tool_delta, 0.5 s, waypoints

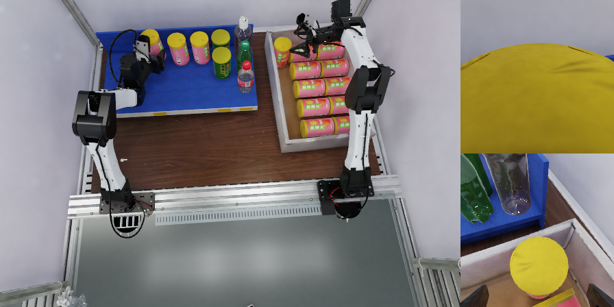R 237 886 759, -82 53 23, 27 0 96, 86. L -304 894 733, 27 17 95, 96 0 -27, 68. Camera 1031, -1 95 32, 100 1 0

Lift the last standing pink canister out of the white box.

R500499500500500500499 L500500500500500500490
